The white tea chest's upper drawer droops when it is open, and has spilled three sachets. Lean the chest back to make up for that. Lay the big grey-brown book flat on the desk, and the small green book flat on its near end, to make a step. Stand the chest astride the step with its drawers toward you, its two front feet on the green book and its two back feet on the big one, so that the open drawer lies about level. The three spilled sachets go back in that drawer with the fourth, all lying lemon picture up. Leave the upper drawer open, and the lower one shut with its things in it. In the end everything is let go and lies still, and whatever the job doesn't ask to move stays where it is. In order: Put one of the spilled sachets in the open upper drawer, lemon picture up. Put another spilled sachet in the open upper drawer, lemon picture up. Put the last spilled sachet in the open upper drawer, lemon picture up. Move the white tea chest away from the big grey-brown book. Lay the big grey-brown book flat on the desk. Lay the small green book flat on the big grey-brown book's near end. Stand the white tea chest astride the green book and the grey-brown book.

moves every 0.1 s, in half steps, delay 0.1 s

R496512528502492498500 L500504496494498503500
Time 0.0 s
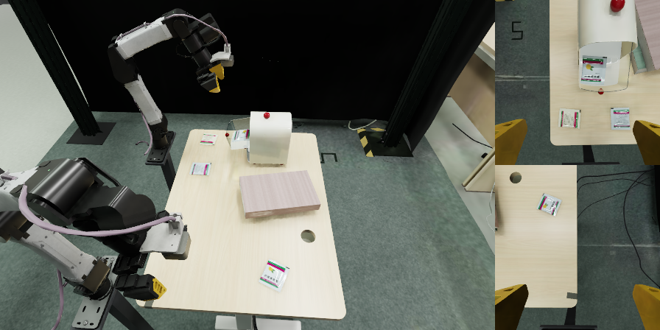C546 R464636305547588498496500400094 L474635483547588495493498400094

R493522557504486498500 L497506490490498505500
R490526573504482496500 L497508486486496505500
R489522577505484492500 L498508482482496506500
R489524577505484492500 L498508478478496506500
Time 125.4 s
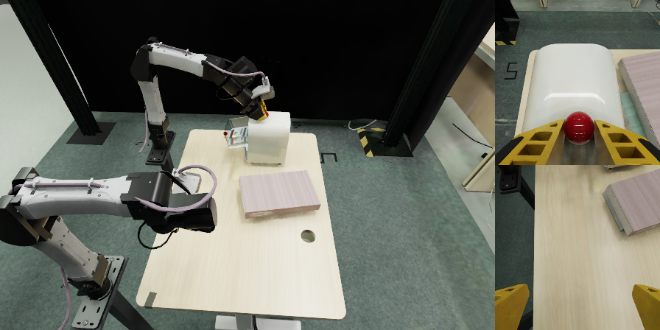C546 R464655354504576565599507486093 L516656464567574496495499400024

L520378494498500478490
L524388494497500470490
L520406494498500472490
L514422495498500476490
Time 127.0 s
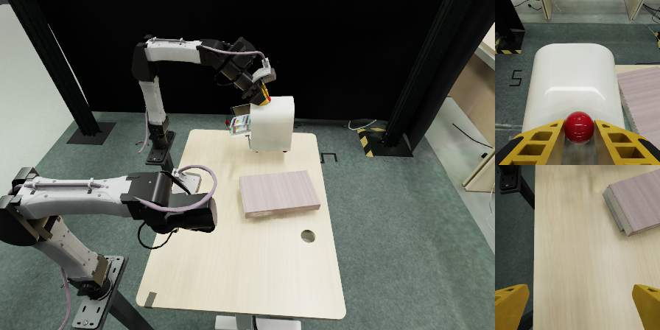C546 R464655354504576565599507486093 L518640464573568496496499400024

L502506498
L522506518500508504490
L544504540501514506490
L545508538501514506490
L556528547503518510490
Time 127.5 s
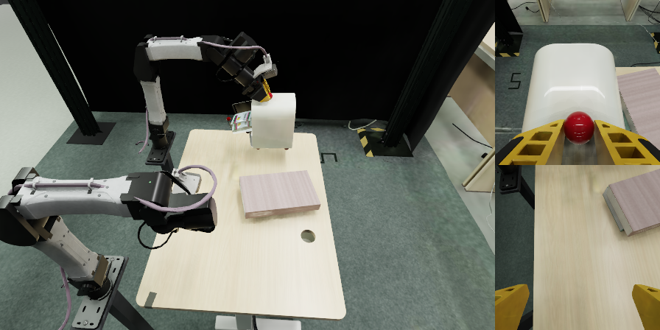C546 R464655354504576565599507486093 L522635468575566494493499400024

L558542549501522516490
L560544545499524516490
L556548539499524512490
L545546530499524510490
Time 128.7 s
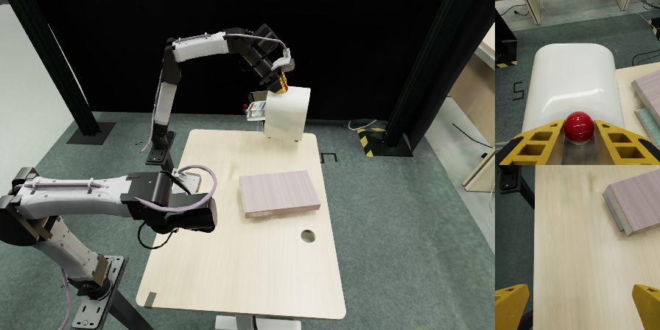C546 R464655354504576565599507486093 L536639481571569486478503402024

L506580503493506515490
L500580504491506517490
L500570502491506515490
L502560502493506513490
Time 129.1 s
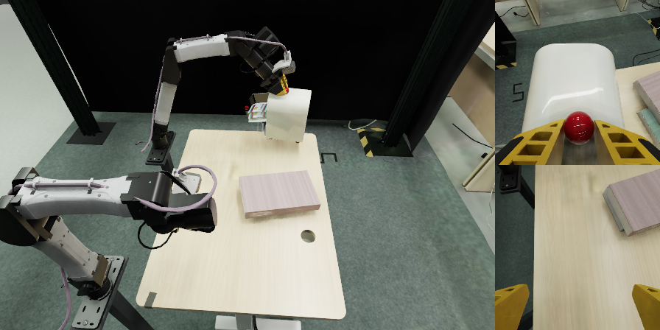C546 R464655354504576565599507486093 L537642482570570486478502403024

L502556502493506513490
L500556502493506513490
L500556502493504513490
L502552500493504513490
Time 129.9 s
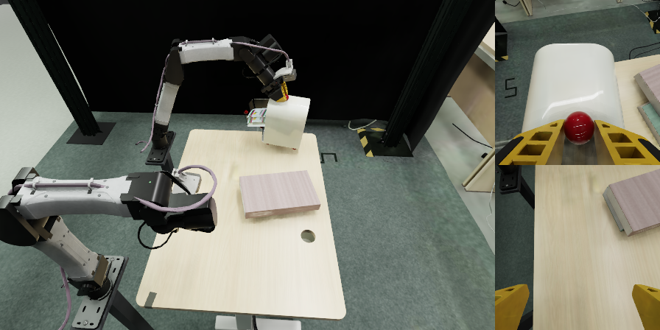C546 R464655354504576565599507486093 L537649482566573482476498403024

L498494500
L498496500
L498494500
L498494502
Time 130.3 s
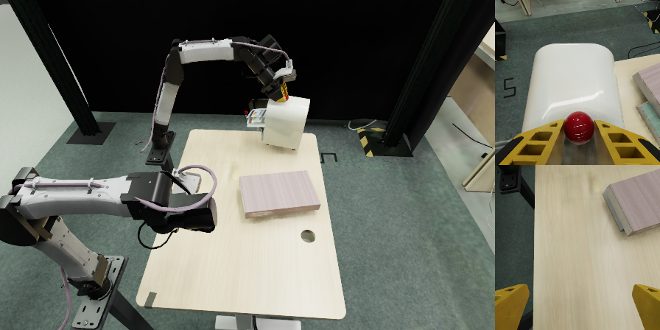C546 R464655354504576565599507486093 L537650482565573482476498403024

L500494502
L500492502
L500494500
L500508500499500494490
L502520502499500492490
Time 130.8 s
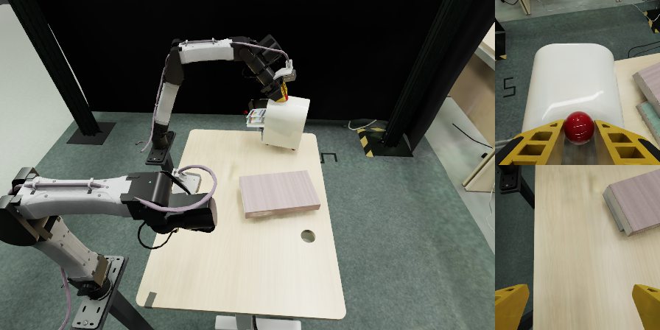C546 R464655354504576565599507486093 L537650482566573482476498403024

L496522500497500494490
L486512499498500496490
L488496497497500490490
L490496497497500490490
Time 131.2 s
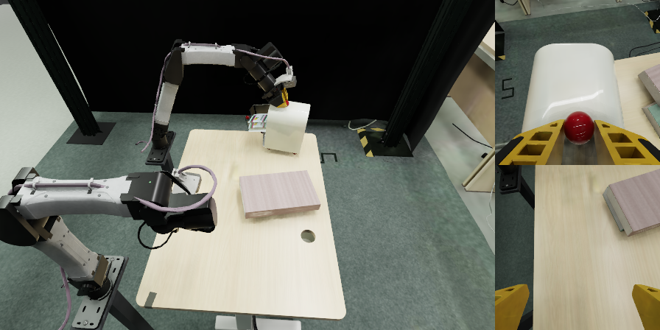C546 R464655354504576565599507486093 L539656482567571481475498403024

L486496495497500494490
L486498495
L488504495498498496490
L490506495
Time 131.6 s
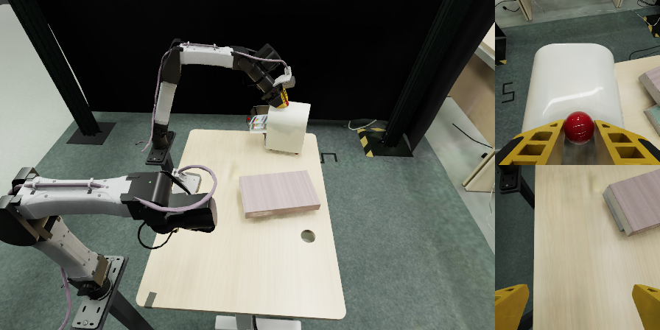C546 R464655354504576565599507486093 L538657482570569481475498403024

L492510495
L492514497498500498490
L492516497
L490514495
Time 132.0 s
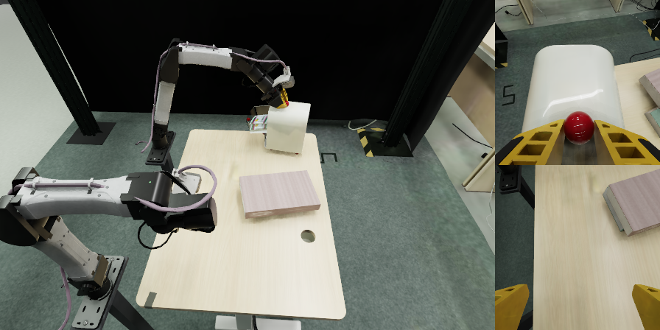C546 R464655354504576565599507486093 L538657482572567481475499403024

L490514495
L490514495
L490514495
L490514495
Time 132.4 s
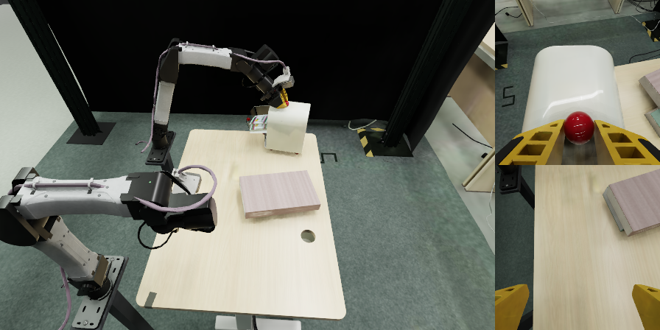C546 R464655354504576565599507486093 L538657482572567481475499403024

L492514497
L494514497
L494514497
L494514497
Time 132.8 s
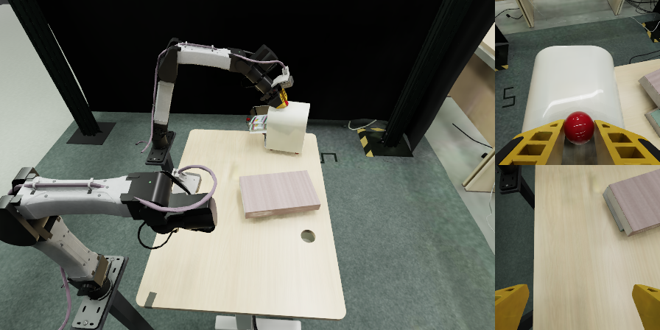C546 R464655354504576565599507486093 L538656482572566481475499403024

L496514496
L498512496
L498512498
L498512500
L498512500
L498510500
L498510500
L498510500
L498510500
L498510500
L498510500
L498510500
L498508500
L498510500
L498508500
R523512508499498494495 L498508500500498502540
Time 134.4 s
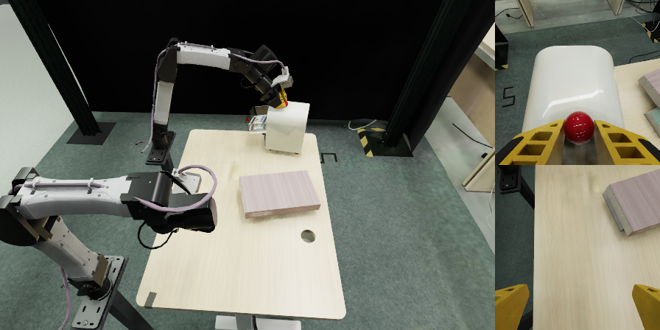C546 R465655354505576565599506486092 L537657482572566481475499403029

R543522514497494488495 L500508500500498502540
R560536523495492488494 L500506502500498502536
R566548526491492491494 L504506506502498502508
R571548530491490487494 L505506508
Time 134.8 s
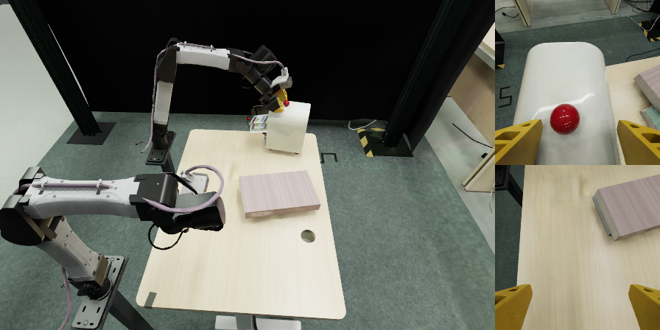C546 R474659356509576565599498488084 L536657481571567479474497404069

R573544528489492485494 L505506508
R568538526489492485494 L487482511
R566534526489492485494 L471458515
R556526521491492487494 L465444517
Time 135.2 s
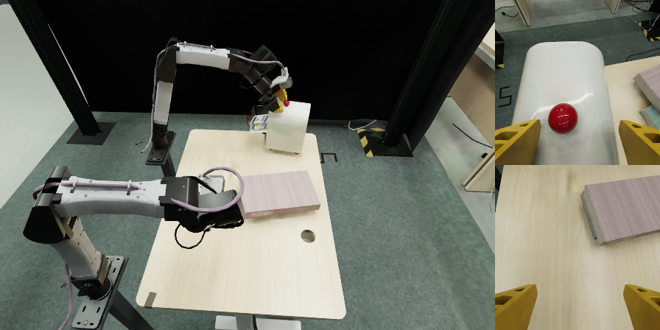C546 R484665360513577563599490492075 L534657480569569478474496404069

R562528523491492485494 L473434512503502494500
R570532526490492481494 L480424506505508490500
R579538531490490479494 L488418483507520487500
R579542531488490481494 L495412462509532485500
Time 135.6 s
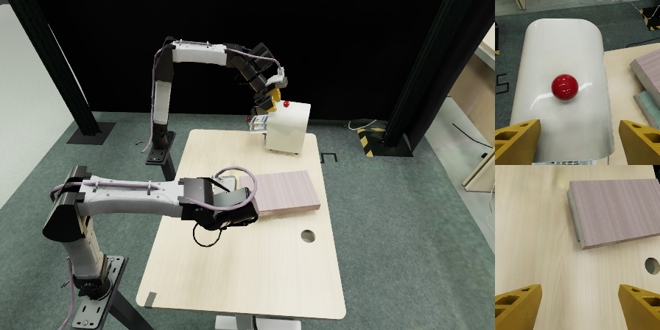C546 R495670364518577562598480496066 L528656481562575479474494404069

R581542531488490481494 L503416440511544483500
R581540531488490479494 L507432423509552485500
R581540531488490479494 L508464409509558489500
R579542533488490479494 L510486407507560491500
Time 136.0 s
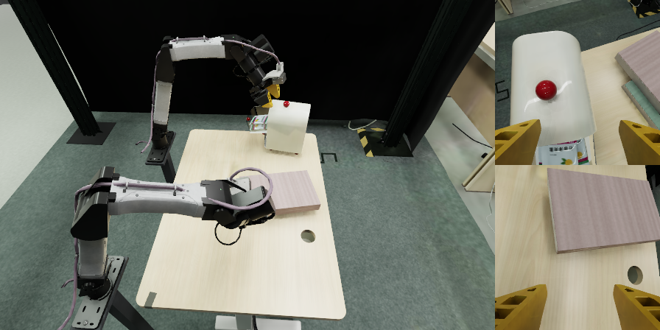C546 R508676368523577560595470502056 L526650473557577471456498410069

R581542533488490479494 L508496409507560491500
R579544533488490479494 L506500409507560491500
R579544533488490479494 L506506409505560490500
R579544533488492479494 L506514411505558490500
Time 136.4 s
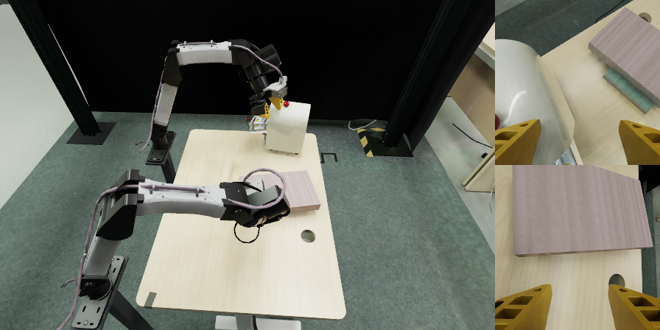C546 R520682373528576559591460507047 L526656461543582461435499424069

R556532525491494485494 L508502433501544488500
R550530524491494487494 L509508437501542488500
R556528525491494485494 L508512435499544488500
R552526526493494485494 L507512437499540490500
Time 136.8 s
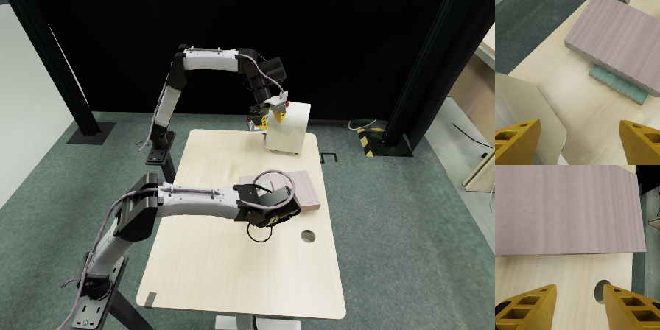C546 R529686376532575558588453511038 L525663453533584457421499438069

R532526519493496491494 L506522431499542492500
R515520515494498495494 L506528433499542490500
R513510513496498494494 L508530433497542490500
R511506513496498496494 L506538435497540492500
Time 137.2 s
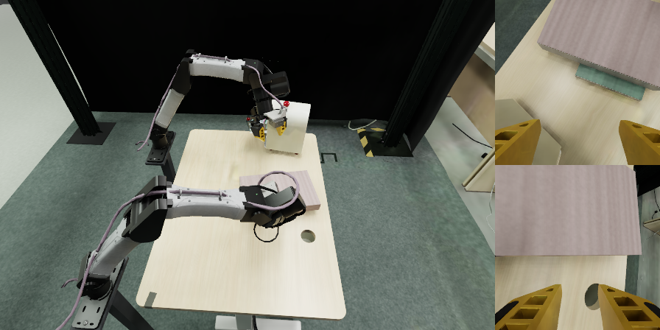C546 R532689377534575557586451513029 L524672445522586455412498453069

R509508513496498496494 L508544435495538492500
R509510511496500498494 L509540439495536492500
R505514510496500500494 L510522449493530491500
R502510504496500500494 L512516453493526489500
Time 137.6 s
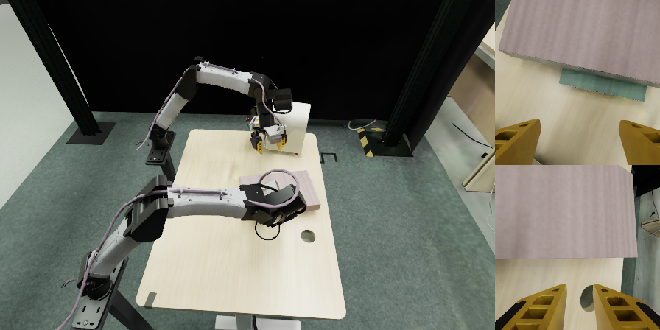C546 R533689378534575557585450514020 L522684438512588454406495466069

R502504500498500500494 L514508457493524489500
L512508457493522489500
L513508459491520491500
L515500463491518489500
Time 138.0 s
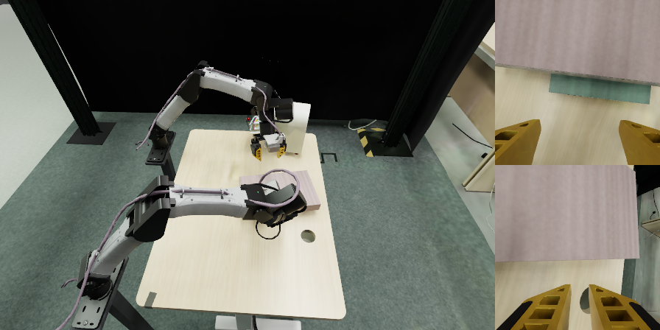C546 R533689378535575556585450515014 L522689435508589454404494473069

L517496466491516489500
L517494466491514489500
L519492466491514487500
L519490464491514487500
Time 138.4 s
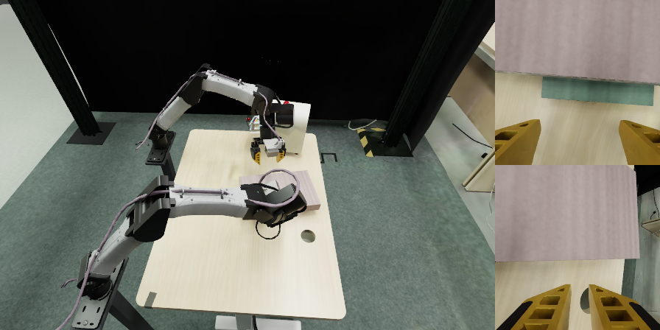C546 R533689378534575556585450515014 L521692434505589455403494477069

L517490466491514489500
L518486470491512489500
L520482474489510489500
L518476474489508487500
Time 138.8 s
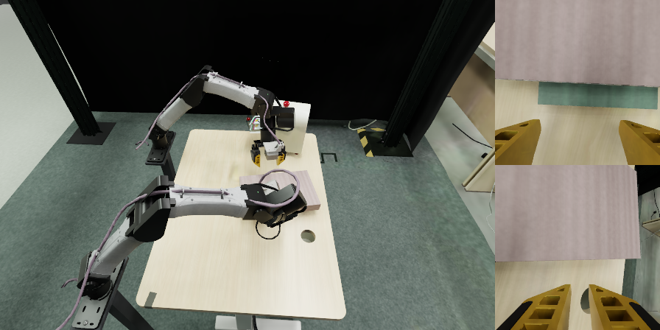C546 R533689378534575556585450515014 L521694433504589455402494479069

L518476474489508489500
L516476477489508489500
L516476477489508489500
L512480479491506491500
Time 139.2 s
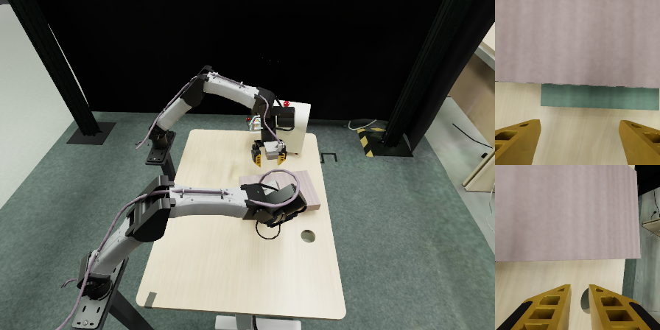C546 R533689378534575556585450515014 L522692432505588453402495480069

L509486483493506493500
L505492490
L504494496
hold
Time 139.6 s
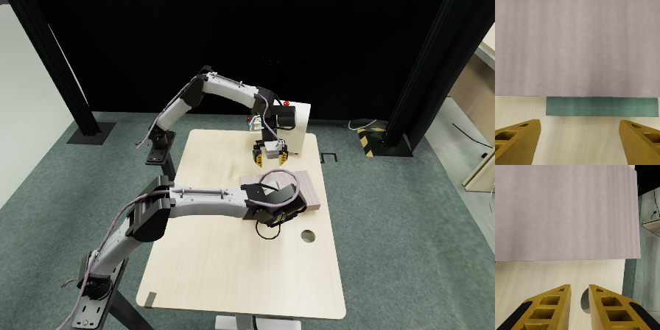C546 R533689378534575556585450515014 L524690429507586450401498483069

hold
hold
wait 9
R498530502 L502530504500500500525
R498556504 L502552504500500500525
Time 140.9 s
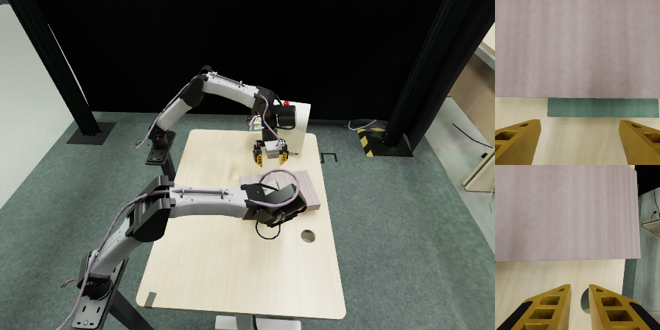C546 R534689378535575556585449515014 L525690429509586450401500483082

R492576505 L493570507503500506511
R482588504499502508500 L485572509503500510500
R480566502499502508500 L487550509503500508500
R482538504499502508500 L487528509503500506500
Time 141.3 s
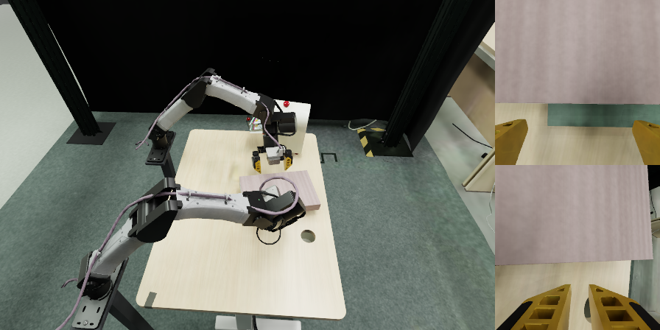C546 R534698379536574556584448515014 L525699429508586450401500483093

R486520503 L489514509
R488516505 L489510509
R487514517 L492508495
R486512527 L493506485
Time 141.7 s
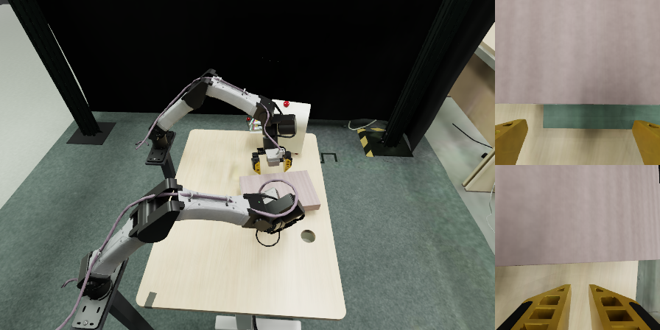C546 R534699379535575556585449514014 L525700429508586450401500483093

R485512533 L496504476
R490512527 L498504474
R494510519 L504498478
R497508514 L509492483
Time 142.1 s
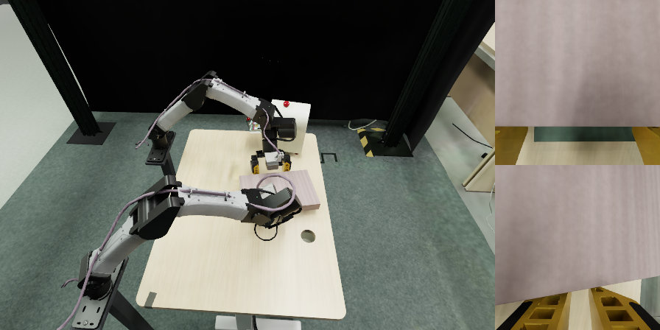C546 R532699383534575557585450515014 L524701426507587451401498484093

R498504518 L506488479
R494502525 L504488476
R495500531 L504488472
R493500531 L502488474
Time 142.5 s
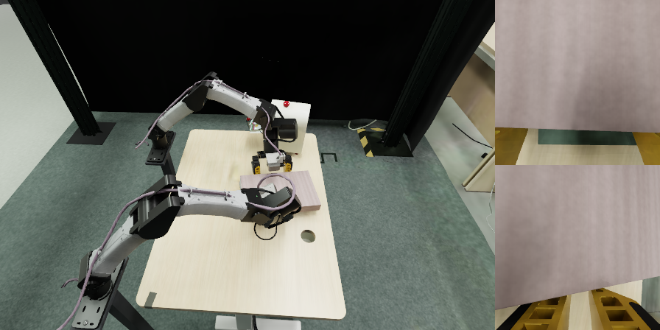C546 R532700383535576554586450513014 L525701425507588452401499484093

R493500531 L500488474
R491500531 L500488476494498503500
R491498531504494500500 L500488476494500503500
R491498531504494500500 L500486476494500501500
